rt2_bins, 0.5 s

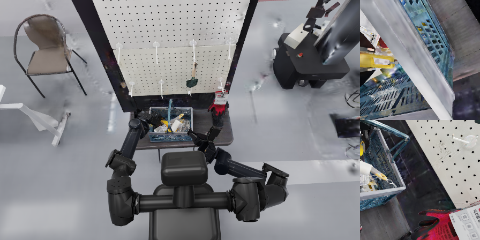R 431 -93 273, 88 18 -45, -8 -86 -50, 107. L 579 127 107, 30 -40 -87, 78 -42 47, 20. Camera -81 -1 1400, 46 1 -89, -2 -100 -2

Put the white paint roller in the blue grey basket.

0 128 128 128 128 128 128 1 128 128 128 128 128 128 255
